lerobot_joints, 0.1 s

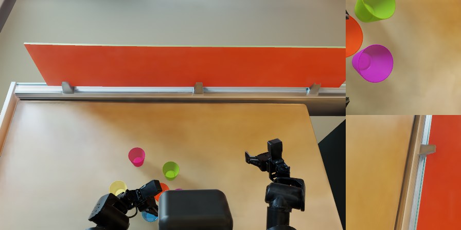R joints 10 -11 -16 -116 8 46 36, 468 -341 174, 80 21 -56, 27 -96 2, 107. L joints 20 32 -23 -131 -15 42 -50, 269 67 129, 22 -68 -70, -95 -31 1, 96. Camera -26 55 1337, 49 -3 -87, -1 -100 2
{"right_j1.pos": 10.0, "right_j2.pos": -10.5, "right_j3.pos": -15.9, "right_j4.pos": -115.7, "right_j5.pos": 7.6, "right_j6.pos": 45.7, "right_j7.pos": 36.4, "right_grip.pos": 100, "left_j1.pos": 20.5, "left_j2.pos": 31.5, "left_j3.pos": -23.1, "left_j4.pos": -131.3, "left_j5.pos": -15.0, "left_j6.pos": 41.9, "left_j7.pos": -49.7, "left_grip.pos": 90}

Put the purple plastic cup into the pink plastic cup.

{"right_j1.pos": 10.0, "right_j2.pos": -10.5, "right_j3.pos": -15.9, "right_j4.pos": -115.7, "right_j5.pos": 7.6, "right_j6.pos": 45.7, "right_j7.pos": 36.4, "right_grip.pos": 100, "left_j1.pos": 19.6, "left_j2.pos": 31.8, "left_j3.pos": -24.5, "left_j4.pos": -131.3, "left_j5.pos": -15.5, "left_j6.pos": 41.8, "left_j7.pos": -50.3, "left_grip.pos": 90}
